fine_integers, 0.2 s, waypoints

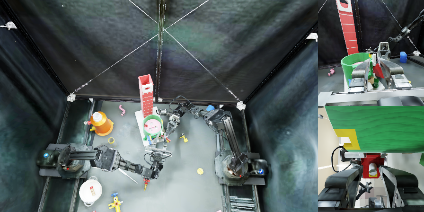R 152 -68 123, -87 50 2, -2 2 -100, 28. L 143 -37 156, 96 -17 22, -17 -99 0, 22. Camera -207 7 1226, 44 -2 -90, 4 -100 4
15182,-6765,12310,-13882,-8091,8233,2763,14269,-3691,15554,18771,-1654,23478,2230

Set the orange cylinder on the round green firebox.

18095,-8405,12480,-14001,-8429,7918,2924,10973,-2851,15733,18901,-1386,23477,6084
